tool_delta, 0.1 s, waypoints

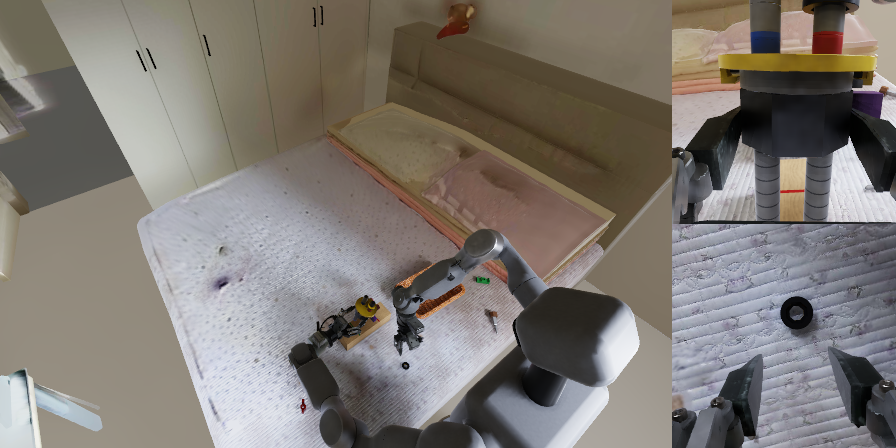R 286 1417 619, 10 97 -21, -89 -1 -46, 47. L 106 1270 716, 78 0 63, 62 13 -77, 64. Camera 1495, 0 73 69, 100 0 0

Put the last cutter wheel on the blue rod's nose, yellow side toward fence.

R506505502500502503501 L500501500501500501480
